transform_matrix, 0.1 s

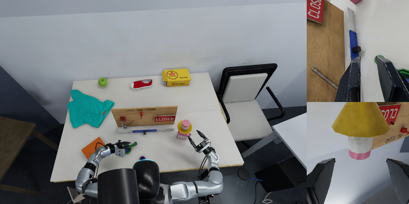R 317 -287 172, 83 54 11, -54 84 1, 65. L 291 117 125, 35 -82 -46, -71 9 -70, 19. Camera -82 -23 1177, 55 -2 -84, -5 -100 -1
right matrix: 0.088 -0.545 0.834 0.317 0.064 0.838 0.541 -0.287 -0.994 0.006 0.108 0.172; gripper: 0.065
left matrix: -0.611 -0.710 0.349 0.291 -0.570 0.089 -0.817 0.117 0.549 -0.699 -0.459 0.125; gripper: 0.019

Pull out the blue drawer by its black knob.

right matrix: 0.031 -0.534 0.845 0.314 0.190 0.833 0.519 -0.293 -0.981 0.145 0.127 0.176; gripper: 0.066
left matrix: -0.611 -0.710 0.349 0.291 -0.570 0.090 -0.817 0.117 0.549 -0.698 -0.459 0.125; gripper: 0.020
